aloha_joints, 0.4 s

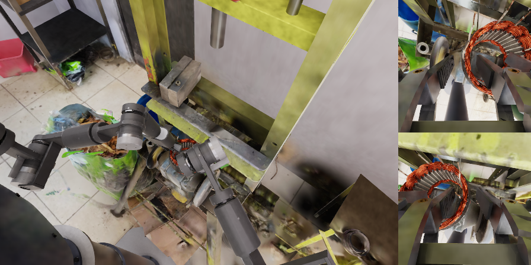R joints -50 85 28 -91 20 84 52, 478 -28 845, 42 19 -89, 24 -97 -9, 42. L joints -101 -107 146 -96 12 106 -70, 446 80 842, 25 -3 -97, 26 -96 10, 43. Camera 181 -251 1654, 41 31 -86, 62 -79 0
[-1.762, -1.868, 2.555, -1.676, 0.208, 1.856, -1.216, 0.57, -0.881, 1.480, 0.492, -1.591, 0.354, 1.464, 0.903, 0.56]

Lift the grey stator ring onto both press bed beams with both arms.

[-1.766, -1.869, 2.552, -1.677, 0.203, 1.857, -1.207, 0.00, -0.884, 1.478, 0.484, -1.599, 0.340, 1.464, 0.910, 0.00]
